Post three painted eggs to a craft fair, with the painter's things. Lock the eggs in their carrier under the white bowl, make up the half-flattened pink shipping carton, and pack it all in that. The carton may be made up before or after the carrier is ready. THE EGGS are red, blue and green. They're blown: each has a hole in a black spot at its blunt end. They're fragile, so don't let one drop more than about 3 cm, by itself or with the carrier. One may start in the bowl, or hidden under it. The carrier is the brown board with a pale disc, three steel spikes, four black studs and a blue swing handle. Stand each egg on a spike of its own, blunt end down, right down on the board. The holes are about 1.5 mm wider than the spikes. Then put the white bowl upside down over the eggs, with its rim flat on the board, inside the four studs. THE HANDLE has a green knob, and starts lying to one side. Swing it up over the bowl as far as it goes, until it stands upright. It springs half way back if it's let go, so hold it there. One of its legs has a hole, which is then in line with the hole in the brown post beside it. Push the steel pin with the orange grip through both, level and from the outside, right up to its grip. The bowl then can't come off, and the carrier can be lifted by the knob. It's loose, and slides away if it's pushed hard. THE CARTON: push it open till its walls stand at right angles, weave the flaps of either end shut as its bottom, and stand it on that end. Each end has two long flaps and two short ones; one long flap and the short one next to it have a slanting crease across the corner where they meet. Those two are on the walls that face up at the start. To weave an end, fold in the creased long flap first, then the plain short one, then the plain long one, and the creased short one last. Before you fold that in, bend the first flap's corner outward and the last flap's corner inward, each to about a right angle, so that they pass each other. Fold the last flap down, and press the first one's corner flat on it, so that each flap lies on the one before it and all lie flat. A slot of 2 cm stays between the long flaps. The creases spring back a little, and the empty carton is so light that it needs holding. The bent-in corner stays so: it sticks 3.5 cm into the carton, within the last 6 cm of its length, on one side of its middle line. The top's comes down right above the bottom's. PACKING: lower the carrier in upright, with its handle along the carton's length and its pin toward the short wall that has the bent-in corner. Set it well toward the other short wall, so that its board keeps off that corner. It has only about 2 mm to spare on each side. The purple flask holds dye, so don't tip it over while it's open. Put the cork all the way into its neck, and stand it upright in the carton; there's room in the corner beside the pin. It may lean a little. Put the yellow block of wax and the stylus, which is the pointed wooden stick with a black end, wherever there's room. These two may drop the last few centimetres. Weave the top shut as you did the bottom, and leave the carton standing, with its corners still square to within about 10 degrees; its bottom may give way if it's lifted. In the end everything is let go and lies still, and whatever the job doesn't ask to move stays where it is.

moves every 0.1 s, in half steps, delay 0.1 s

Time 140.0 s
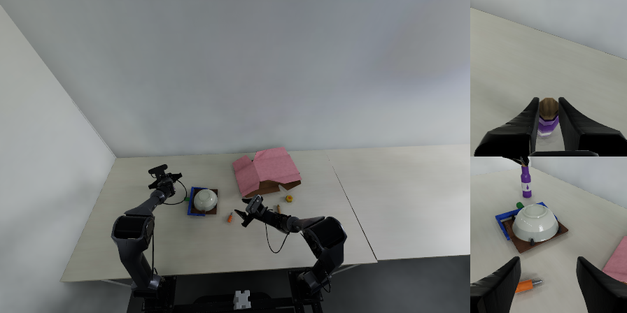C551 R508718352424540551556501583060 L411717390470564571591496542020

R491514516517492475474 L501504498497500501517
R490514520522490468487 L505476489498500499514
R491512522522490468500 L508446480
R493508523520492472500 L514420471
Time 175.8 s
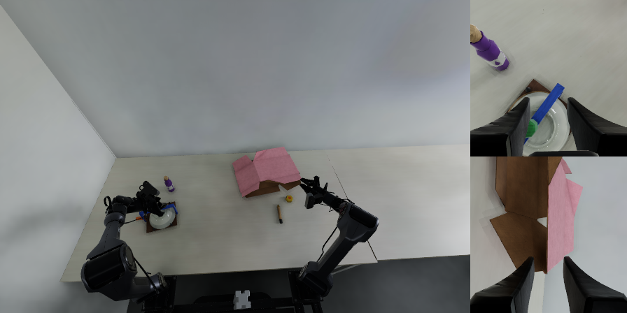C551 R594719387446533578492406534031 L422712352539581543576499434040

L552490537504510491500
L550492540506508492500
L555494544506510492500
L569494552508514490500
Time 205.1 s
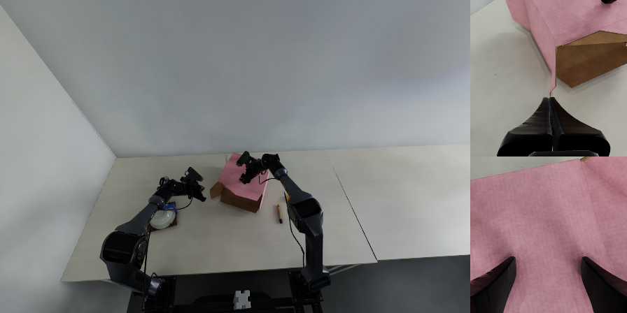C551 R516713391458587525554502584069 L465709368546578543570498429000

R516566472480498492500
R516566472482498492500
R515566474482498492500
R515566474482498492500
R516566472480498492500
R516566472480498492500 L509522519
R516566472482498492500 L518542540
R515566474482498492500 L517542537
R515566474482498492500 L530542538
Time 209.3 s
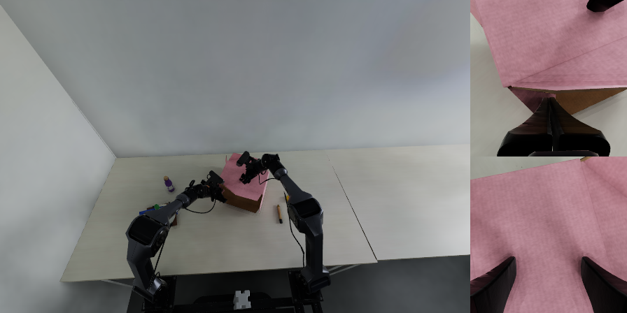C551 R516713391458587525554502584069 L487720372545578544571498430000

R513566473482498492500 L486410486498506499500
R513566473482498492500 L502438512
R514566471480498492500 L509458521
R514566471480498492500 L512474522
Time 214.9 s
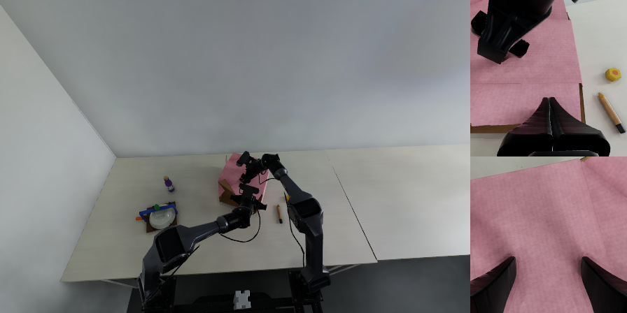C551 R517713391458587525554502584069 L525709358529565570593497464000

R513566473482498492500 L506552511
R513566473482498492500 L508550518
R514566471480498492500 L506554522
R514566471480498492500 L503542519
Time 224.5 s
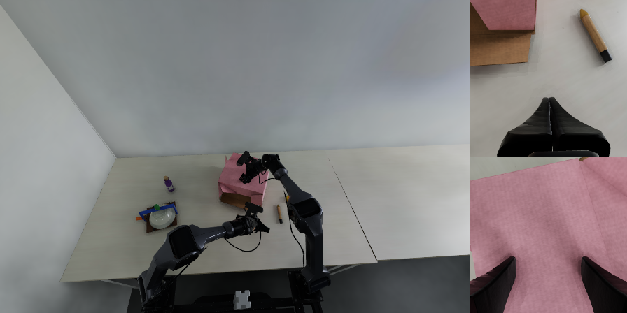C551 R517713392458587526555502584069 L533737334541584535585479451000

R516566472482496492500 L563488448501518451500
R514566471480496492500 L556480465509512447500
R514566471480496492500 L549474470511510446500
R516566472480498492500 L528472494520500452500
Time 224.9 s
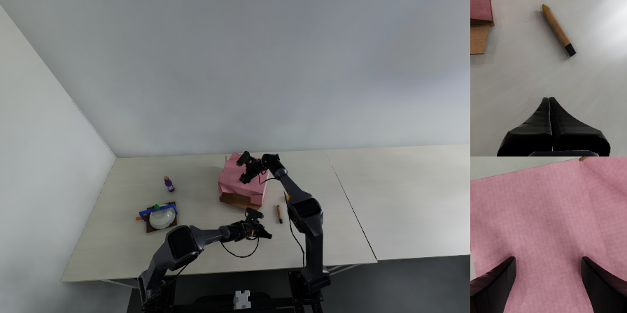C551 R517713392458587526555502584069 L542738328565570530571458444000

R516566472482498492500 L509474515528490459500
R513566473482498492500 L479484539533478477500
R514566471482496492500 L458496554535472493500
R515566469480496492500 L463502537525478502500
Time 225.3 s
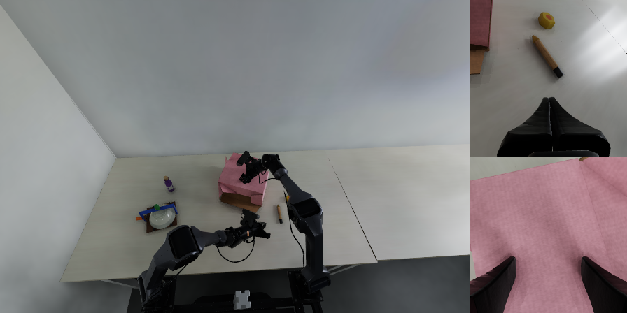C551 R517713392458587526555502584069 L541734335571553546569456443000

R515566469480496492500 L456508534522478509500
R514566471480496492500 L447512534522476514500
R516566472482498492500 L452512528518480514500
R516566472482498492500 L442516526518478518500
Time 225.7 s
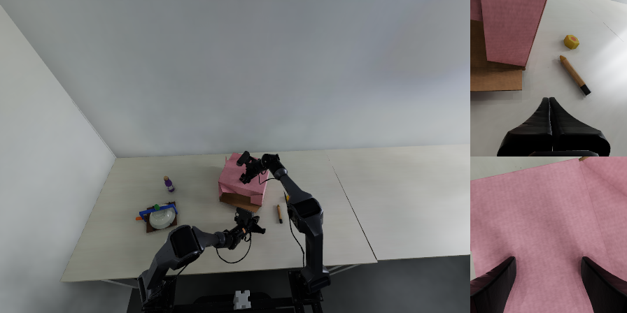C551 R517713392458587526555502584069 L534735342563550559577465447000

R515566474482498492500 L434518524519476521500
R515566469480496492500 L440516519516480519500
R515566469480496492500 L436518514514480523500
R514566471480496492500 L437518511512482524500
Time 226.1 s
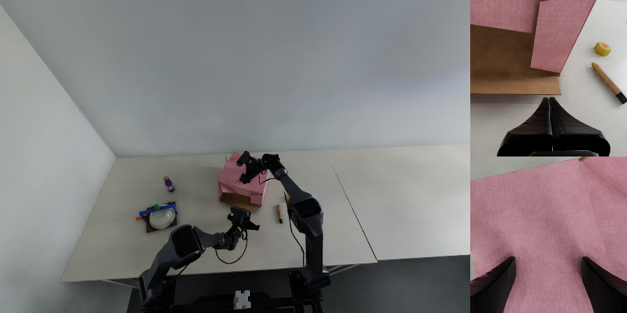C551 R517713392458587526555502584069 L523737348549551571587479455000

R516566472482498492500 L437516511513482525500
R516566472482498492500 L455514503508486516500
R516566472482496492500 L469518502507490514500
R515566469480496492500 L478524502504494510500
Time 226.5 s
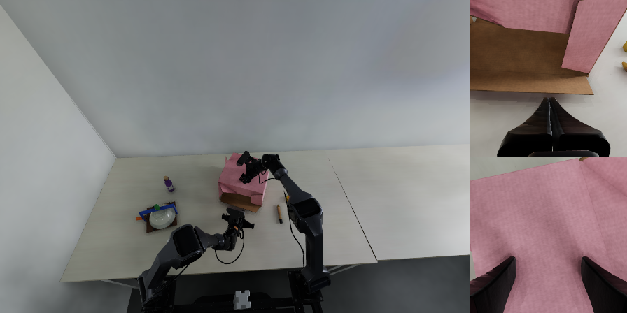C551 R517713392458587526555502584069 L515739351537551577592489463000

R515566469480496492500 L481526505504494510500
R514566471480496492500 L483522504505494509500
R516566472482498491500 L488514504506496507500
R516566472482498492500 L490510504505496504500
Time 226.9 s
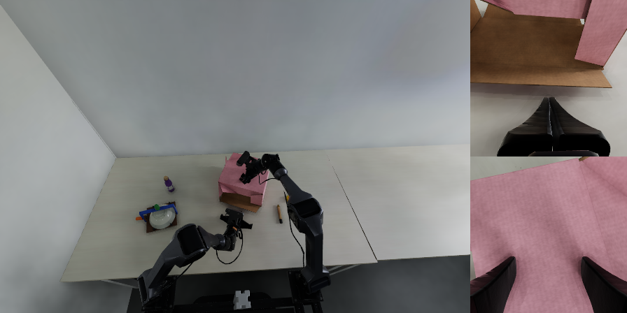C551 R517713392458587526555502584069 L512744353533553578593494465000

R513566473482498492500 L492508503505496504500
R515566469480496492500 L492510503505496504500
R515566469480496492500 L495508502505496504500
R514566471480496492500 L496504500505498504500
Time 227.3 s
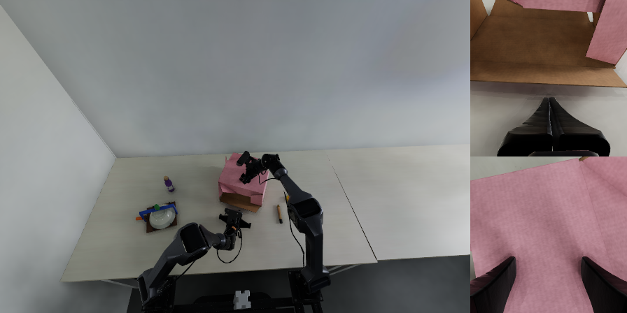C551 R517713392458587526555502584069 L510746354530553579594497466000

R513566473482498492500
R514566471482498492500 L500498496
R513566473482498492500 L502496494
R514566471480496492500 L503496493
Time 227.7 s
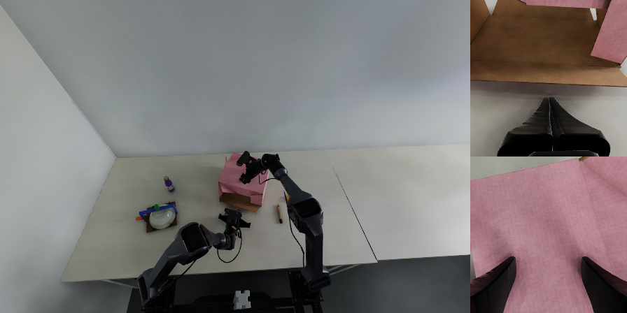C551 R517713392458587526555502584069 L510746355530553580594497467000

R515566469480496492500 L503496493
R514566471480496492500 L501496492
R513566473482498492500 L501496492
R514566471482498492500 L501496492
R513566473482498492500 L503498493
R514566471480496492500 L501498492
R515566469480496492500 L503498493
R514566471480496492500 L503498493
R513566473482498492500 L504500491
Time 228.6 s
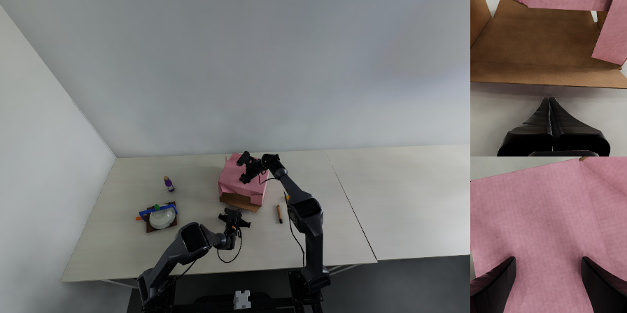C551 R517713392458587526555502584069 L510746355529552580594498467000

R513566473482498492500 L504500491
R513566473482498492500 L504500491
R514566471480496492500 L504500491
R515566469480496492500 L504500491
R514566471480496492500 L503500493
R513566473482498492500 L500500496
R513564473482498492500
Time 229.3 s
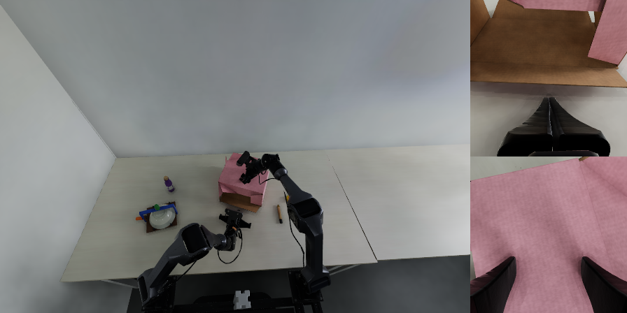C551 R517713392458587526555502584069 L511745354530551581594498467000

R514566471482498492500
R514566471480496492500
R514566471480496492500
R514566471480496492500
R514566471482498492500 L502504512
R513564473482498492500 L507504525
R513566473482498492500 L511502537
R514566471480496492500 L514498545
R514566471480496492500 L515482541
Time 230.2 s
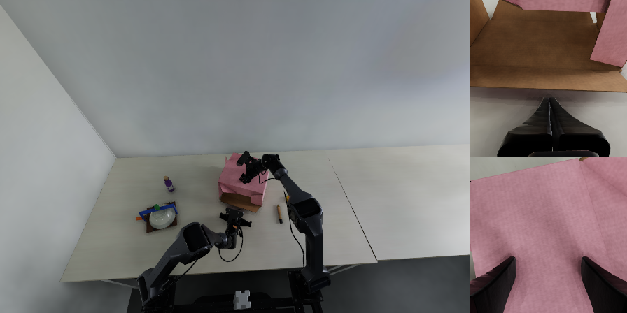C551 R517713392458587526555502584069 L511746358529551581595499467000

R514566471480496492500 L515466537
R514566471482498492500 L514456538
R513564473482498492500 L518444546
R513566473482498492500 L518448544
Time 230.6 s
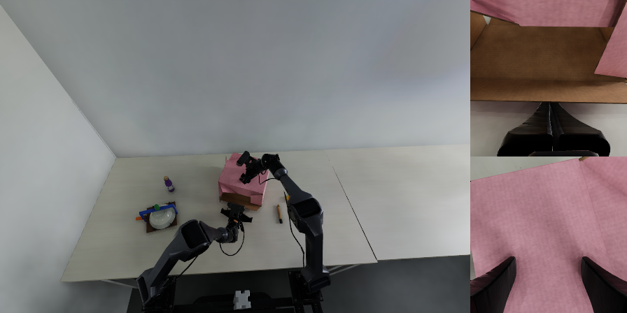C551 R517713392458587526555502584069 L512744362528553580594500466000

R515566469480496492500 L516456539502500494500
R514566471480496492500 L512464533504500495500
R514566471480496492500 L512466533505500493500
R513564473482498492500 L512466533505500493500
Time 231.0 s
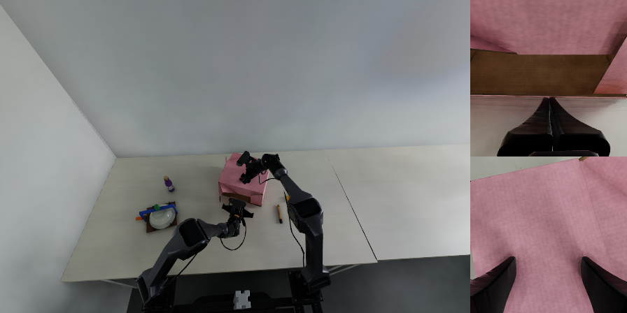C551 R517713392458587525555502584069 L514742366529554579594500466000

R513564473482498492500 L512468533505498493500
R513564473482498492500 L509468530504498495500
R514566471482496492500 L509470525506498496500
R514566471480496492500 L508472523506500496500
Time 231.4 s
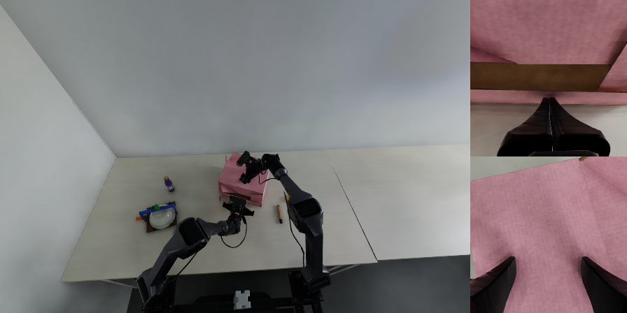C551 R517713392458587526555502584069 L515741368529555579594500466000

R514566471480496492500 L507472520507500494500
R514566471480496492500 L507472520507500494500
R513564473482498492500 L507472520507498494500
R514564471482498492500 L507472520507500494500
R513564473482498492500 L507472520507500494500
R514566471480496492500 L507472520507498494500
R514566471480496492500 L507472520507500494500
R514564471482496492500 L507472520507500494500
R513564473482496492500 L507472520507500494500
R513566473482498492500 L507472520507500494500
R514566471482498492500 L507472520507498494500
R514566471482498492500 L507472520507498494500
R515566469480496492500 L507472520507500494500
R515566469480496492500 L507472520507498494500
R515566469480496492500 L507472520507498494500
R514566471482498492500 L507472520507500494500
R514566471482498492500 L507472520507498494500
R514566471480496492500 L507472520507498494500
R515566469480496492500 L507472520507500494500
R514566471480496492500 L507472520507498494500
R514566471482498492500 L507472520507498494500
R516566472482498492500 L507472520507500494500
R514566471482496492500 L507472520507498494500
R515566469480496492500 L492468494507498494500
R515566469480496492500 L478462469507496494500
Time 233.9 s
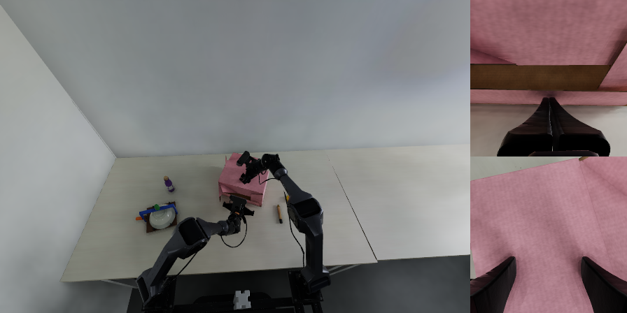C551 R517713392458587526555502584069 L515741368528555579594500466000

R514566471480496492500 L472462463505496493500
R516566472482498492500 L458478472504494495500
R514566471482498492500 L440494488502492496500
R516566472482496492500 L436500497502490496500
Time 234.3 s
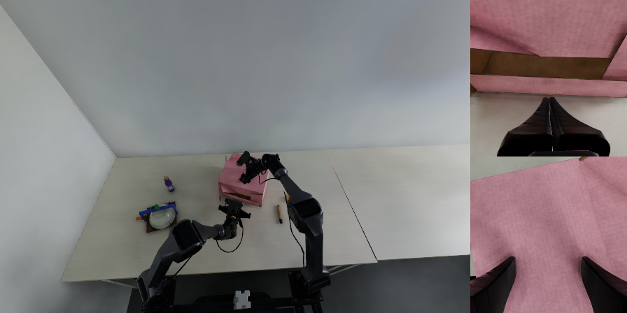C551 R517713392458587526555502584069 L507738362526553581595500470000

R515566469480496492500 L430502506502490496500
R515566469480496492500 L424502510502488494500
R514566471480496492500 L431502510504488495500
R516566472482498492500 L428502511504488495500
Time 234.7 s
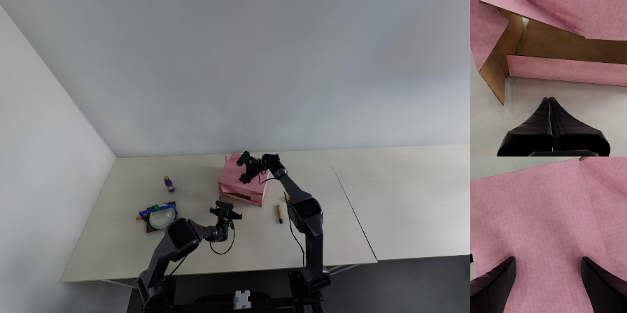C551 R517713392458587526555502584069 L496740362521554582597500475000

R516566472482498492500 L425504514504488495500
R514566471480496490500 L433502511502490494500
R515566469480496492500 L448498537502492494500
R514566471480496492500 L461494564503494497500
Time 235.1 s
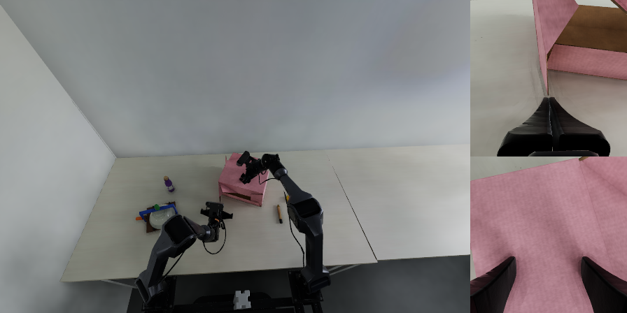C551 R517713392458587526555502584069 L482743364515553583599500483000

R513564473482496492500 L475492565
R514564471482498492500 L510496543
R514566471482498492500 L542500519
R514566471480498492500 L545502506
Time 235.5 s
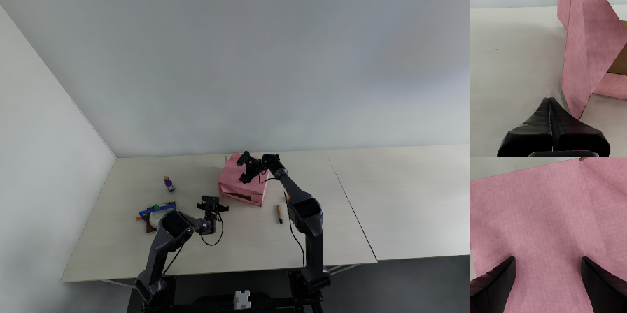C551 R517713392458587526555502584069 L479741372513551585599499485000

R514566471480496492500 L543502507
R515566469480496492500 L538502512
R513564473482496492500 L542500513
R513564473482498492500 L535498510
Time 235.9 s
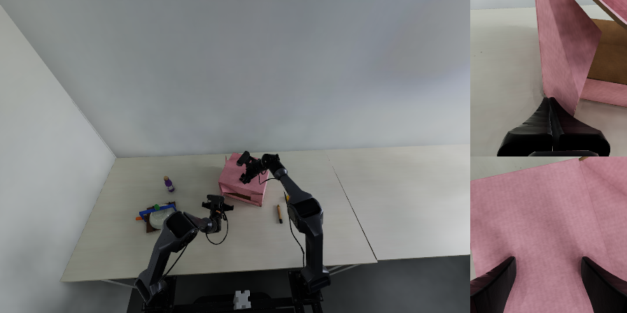C551 R517713392458587526555502584069 L485742373513551585599500485000

R514566471482498492500 L530498512
R514566471482498492500 L529498514
R514566471480496492500 L528498516
R515566469480496492500 L528498516
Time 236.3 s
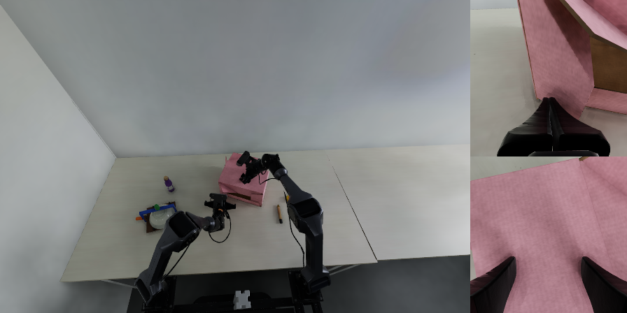C551 R517713392458587526555502584069 L488742375512551585599500486000

R515566469480496492500 L530496517
R514564471482496492500 L530496517
R514564471482496492500 L528496516500504496500
R514566471480496492500 L526496511500504496500
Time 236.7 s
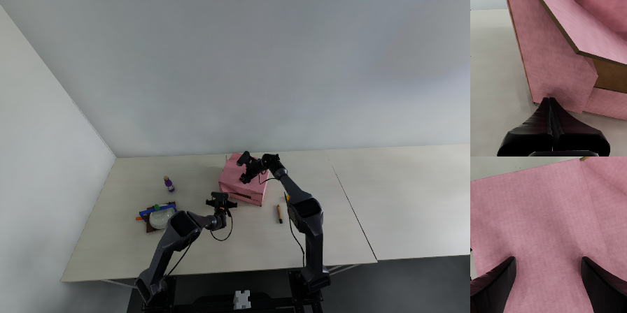C551 R517713392458587526555502584069 L489742377511552585599500487000

R514566471480496490500 L521494507500506496500
R514564471482496491500 L519494506
R512564470482496492500 L519494506
R512566470482496492500 L517492505
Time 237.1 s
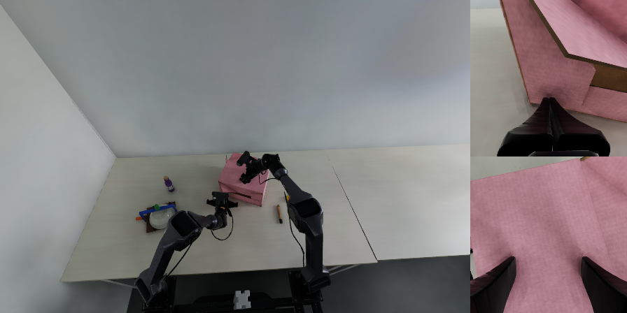C551 R517713392458587526555502584069 L490742377512552585599500486000

R512564470480496492500 L517492507
R514566471480496492500 L517492507
R514566471482496492500 L517492507
R512564470482496492500 L517492507
R514566471480496492500 L517492507
R514566471480496492500 L517492507
R514566471482496492500 L515492506
R512564470482496492500 L508492506
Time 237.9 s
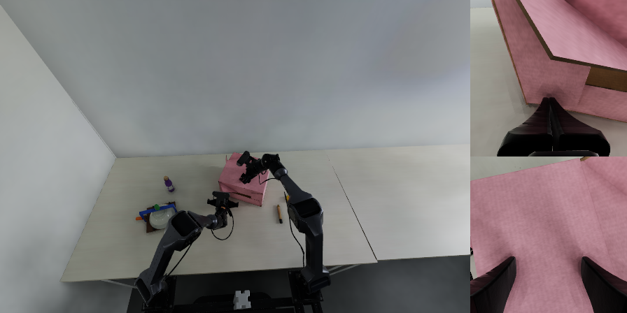C551 R517713392458587526555502583069 L492742378514552584599499484000

R512564470482496492500 L505494504
R512566470480496490500 L501494503
R512566470480496490500 L501496503
R512566470480496492500 L501496503
R512564470482496492500 L501494503
R512564470482496492500 L501496503
R512566470480496492500 L501494503
R512566470480496492500 L501496503
R512566470480496492500 L501496503
R510564470482496492500 L500494504
R510564470482496492500 L501494503
R512566470480496492500 L501496503
R512566470480496492500 L491488475
R512564470482496492500 L483480447
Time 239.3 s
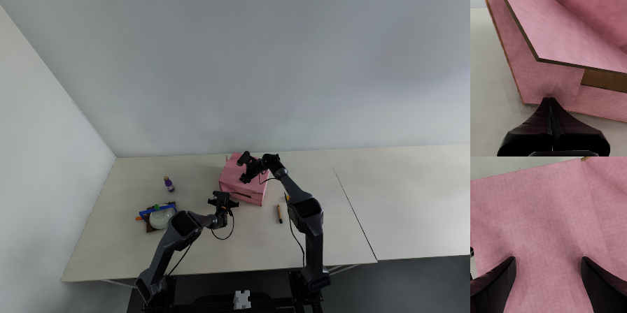C551 R517713392458587526555502583069 L492742378515552584599498484000

R510564470482496492500 L475474425
R512566470480496492500 L476480443
R512566470480496492500 L461464436
R512564470480496492500 L445446423
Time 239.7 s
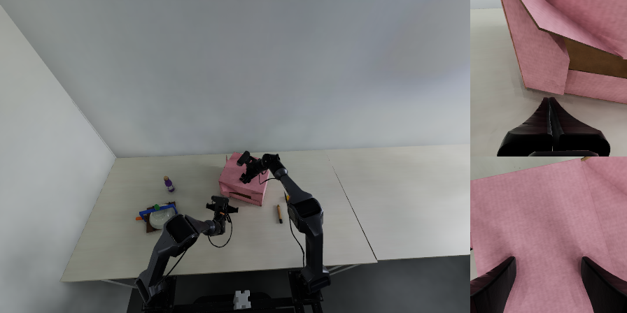C551 R517713392458587526555502583069 L491738368517552584598499481000

R512564470482496492500 L446414428500494500500
R510564470482496492500 L455394447499494502500
R512566470480496492500 L484390496498494504500
R512566470480496492500 L511402531497496503500
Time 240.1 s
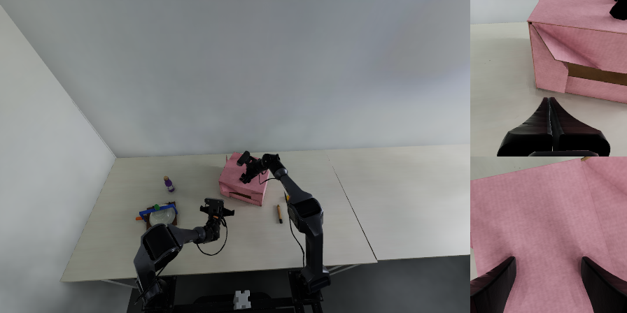C551 R517713392458587526555502583069 L486720360516549585598498482000

R512564470480496492500 L525442556
R512564470482496492500 L526474569
R510564470482496492500 L517500570495498502500
R512566470480496492500 L497536544492498503500
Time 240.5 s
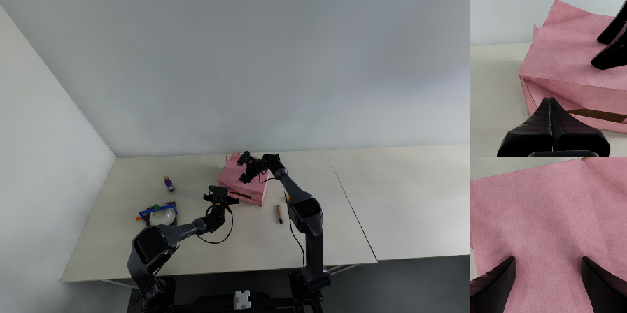C551 R517713392458587526555502583069 L492710371517549586598498482000

R512566470480496492500 L481558520492498503500
R512564470480496492500 L477552503493498501500
R512564470480496492500 L479550504
R510564470482496492500 L479548509
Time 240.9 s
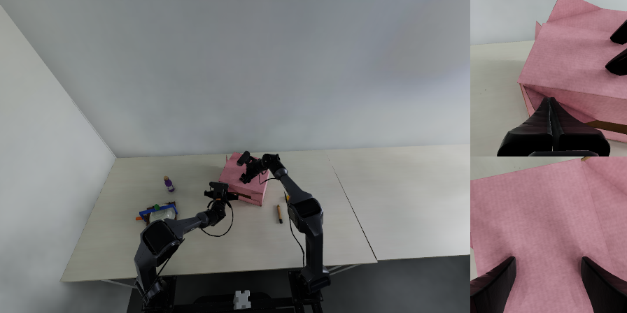C551 R517713392458587526555502583069 L491715375516550585598498482000

R510564470482496492500 L478550511
R512564470482496492500 L481542505
R512566470480496492500 L482536506
R512566470480496492500 L484534507495496502500
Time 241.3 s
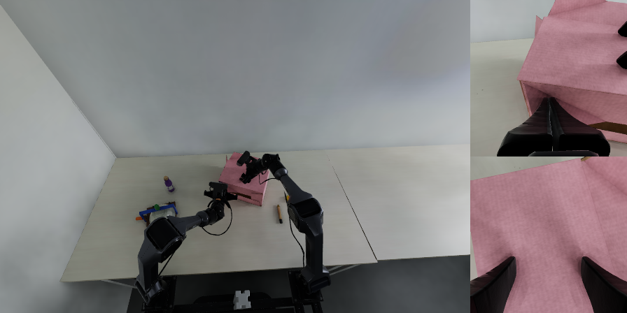C551 R517713392458587526555502583069 L490719377517550585598498482000

R512566470480496492500 L485534509495496502500
R512564470482496492500 L487530510
R510566470480496492500 L486530512
R510566470480496492500 L486534512496496500500
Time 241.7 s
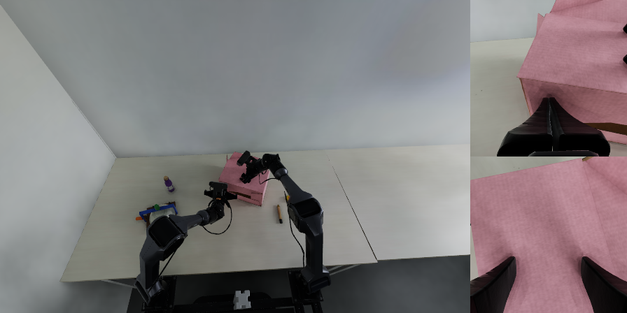C551 R517713392458587526556502583069 L490720379517549585598498482000

R511566468480496492500 L487534510495496502500
R511564468480494492500 L487534505493496501500
R509566467480494492500 L485532500492498503500
R510566465480494492500 L486532496492498503500
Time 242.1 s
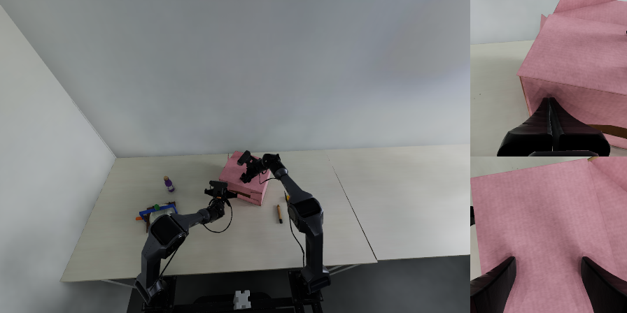C551 R517713393458587526556502583070 L490721381517548586598498482000

R510564465480494492500 L484532496492498503500
R510566465480494492500 L484532496492496503500
R510566465480494492500 L484532496491496501500
R510564465480494492500 L484532496490496502500
R510566465480494490500 L485532494490496502500
R510564465480494490500 L479526472490496502500
R509564467480494492500 L474520453491496501500
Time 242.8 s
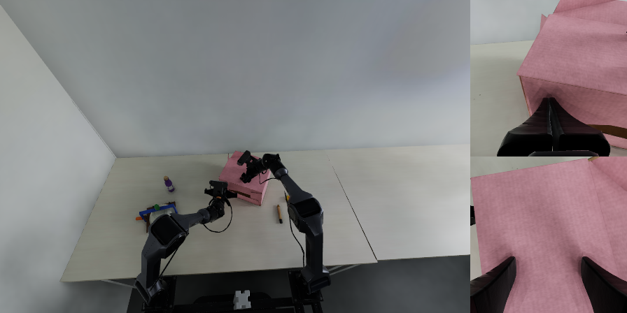C551 R517713393458587527556502583070 L490721381517548586598498482000

R510564465480494492500 L471520449491496501500
R510566465480494492500 L482506480496494500500
R510566465480494492500 L492496508498494499500
R512564466480494492500 L494494515500494500500
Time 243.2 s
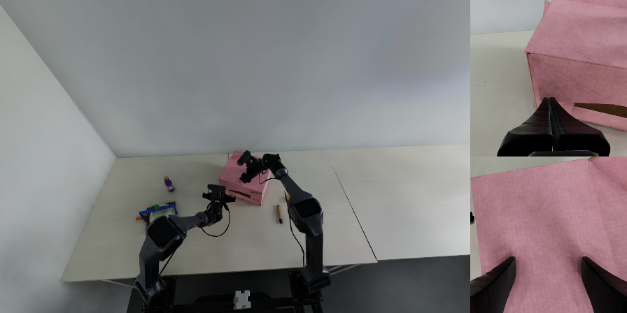C551 R517713393458587527556502583070 L488723377516551584598499482000

R512566466480494492500 L492506518
R510566465480494490500 L489520515
R510566465480494490500 L488526514496496500500
R510564465480494492500 L488524512
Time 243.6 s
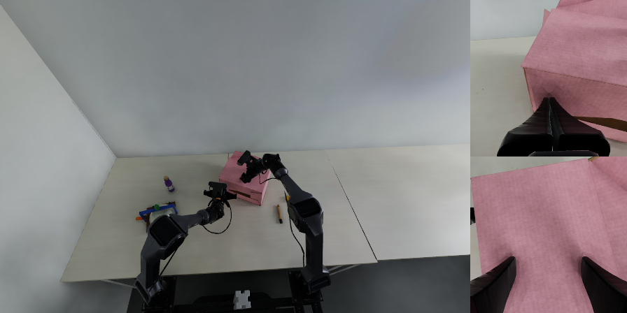C551 R517713393458587527556502583070 L489722380515550585599499483000

R510566465480494492500 L493520512
R510564465480494492500 L493520512
R510564465480494492500 L494522515
R510564465480494492500 L494522510
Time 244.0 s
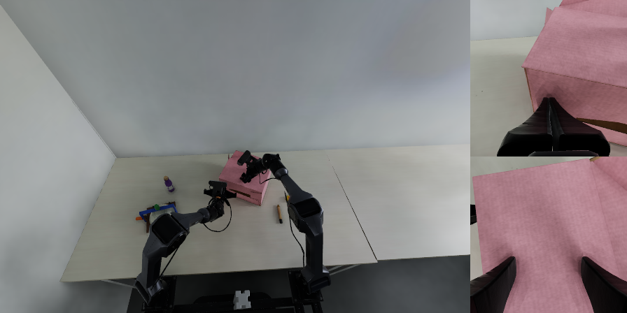C551 R517713393458587527556502583070 L489723382515550585599498483000

R510566465480494490500 L491520505
R510566465480494492500 L491518501
R510564465480494492500 L489516500
R510564465480494492500 L492514499
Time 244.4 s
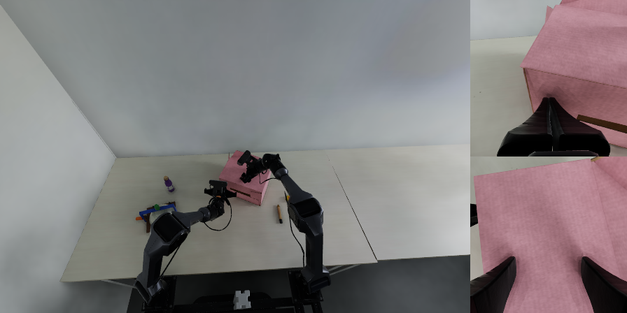C551 R517713393458587527556502583070 L489724383516550585599498483000

R510564465480494490500 L492514499
R510566465480494490500 L490514498
R510566465480494492500 L490514498
R510566465480494492500 L492514499
R510566465480494492500 L490514498
R510564465480494492500 L490514498
R510564465480494492500 L492514499
R510566465480494490500 L492514499
R510566465480494490500 L490514498
R510564465480494492500 L490512498
R510564465480494492500 L490514498
R510566465480494492500 L490514498
R510566465480494492500 L490514498
R510564465480494492500 L490512498
R510564465480494490500 L490514498
R510566465480494490500 L492512499
R510566465480494492500 L492512499
R510564465480494492500 L492512499
R510566465480494492500 L492512499
R510566465480494492500 L492512499
R510566465480494490500 L492510499
R510566465480494490500 L494506500
R510564465480494492500
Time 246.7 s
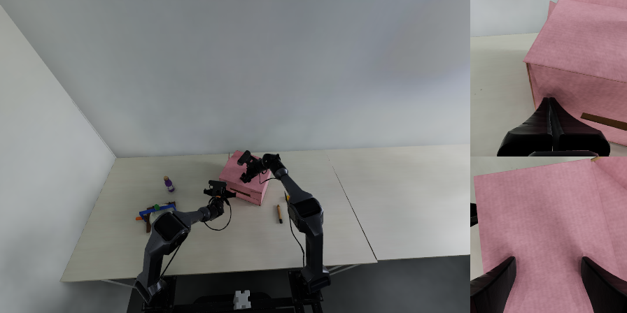C551 R517713393458587527556502583070 L488726383515551585599499484000

R510564465480494492500
R510566465480494492500
R507536473485494494500 L499498497500498500540
R501506481491496496500 L499498497500498500540
R499482487496496498500 L499498497500500500540
